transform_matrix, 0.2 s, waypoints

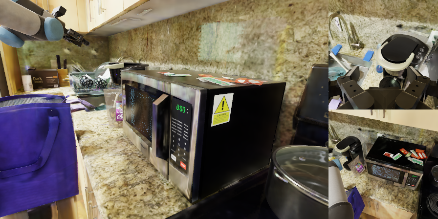R 726 477 394, 88 0 -48, 1 -100 1, 85. Camera 323 -449 349, 70 66 -28, 69 -72 3
matrix: 0.476 0.005 0.879 0.726 0.009 -1.000 0.001 0.477 0.879 0.007 -0.476 0.394; gripper: 0.085

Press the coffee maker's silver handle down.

matrix: 0.467 0.003 0.884 0.724 0.003 -1.000 0.002 0.475 0.884 0.002 -0.467 0.405
